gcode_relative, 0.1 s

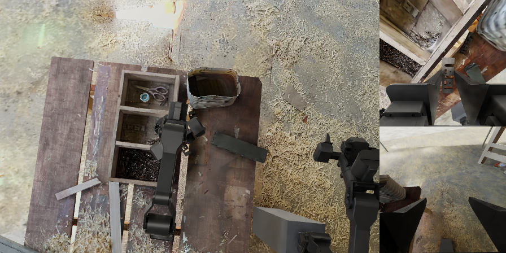R 351 -262 294, 77 -1 -64, -2 -100 -1, 86. L 306 230 135, 0 -8 -100, 64 -77 7, 23. Camera 186 195 1480, 13 1 -99, 10 -100 1

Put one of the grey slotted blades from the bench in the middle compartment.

T2 G91 G1 X6.7 Y9.2 Z-0.9 A-0.7 B-0.7 C-3.2 S20.2
